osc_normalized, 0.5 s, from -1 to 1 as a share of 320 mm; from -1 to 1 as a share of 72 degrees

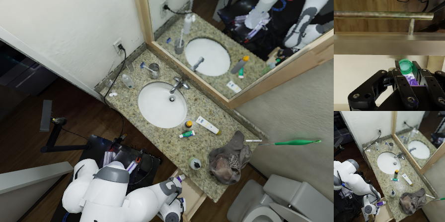R 441 -8 -80, 0 0 -100, -93 38 -1, 29. Camera 293 329 1001, -8 22 -97, 94 34 0

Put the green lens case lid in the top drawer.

[0.002, -0.001, -0.047, 0.000, 0.000, 0.000, 1.00]
